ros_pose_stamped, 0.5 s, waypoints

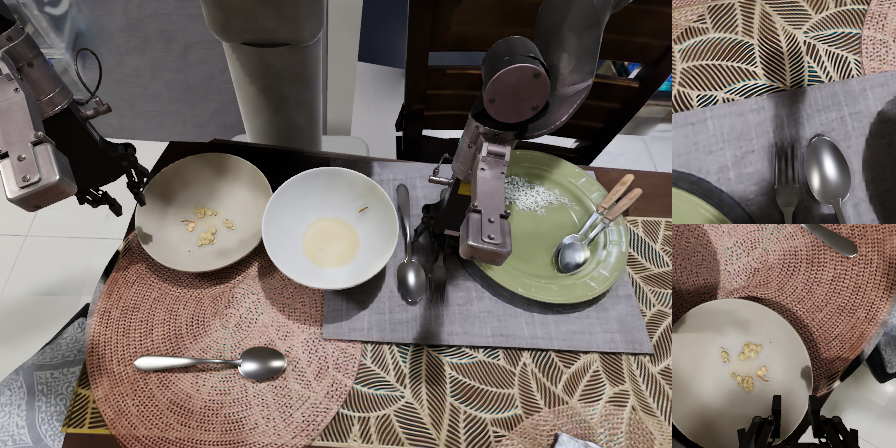R 329 -160 119, 23 20 -95, 43 -90 -8, 24. L 353 265 27, 32 -7 -94, -22 -98 0, 6. Camera 585 92 552, -46 3 -89, 1 100 3
right_pose: {position: {x: 0.3285, y: -0.1605, z: 0.1194}, orientation: {x: -0.964, y: -0.215, z: -0.135, w: 0.073}}
right_gripper: {position: 0.0238}
left_pose: {position: {x: 0.3526, y: 0.2655, z: 0.0272}, orientation: {x: 0.980, y: -0.108, z: 0.166, w: 0.016}}
left_gripper: {position: 0.0057}

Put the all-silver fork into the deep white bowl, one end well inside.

right_pose: {position: {x: 0.3287, y: -0.1608, z: 0.1191}, orientation: {x: -0.964, y: -0.215, z: -0.135, w: 0.074}}
right_gripper: {position: 0.0230}
left_pose: {position: {x: 0.3574, y: 0.2591, z: 0.1224}, orientation: {x: 0.985, y: -0.070, z: 0.158, w: 0.013}}
left_gripper: {position: 0.0000}
